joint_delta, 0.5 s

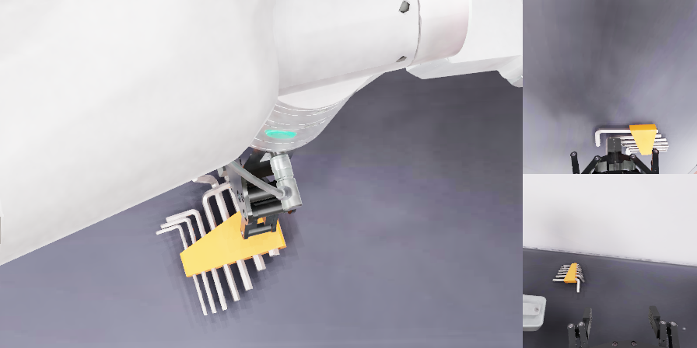R joints -6 21 -4 -126 33 60 -13, 459 -222 157, 80 14 -58, 17 -99 -1, 70. L joints -92 1 126 -66 -70 67 -34, 418 55 26, -5 21 -98, -96 -27 0, 0. Camera 303 -1 718, 15 6 -99, 0 -100 -6

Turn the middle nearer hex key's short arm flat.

L477526530457452478539500
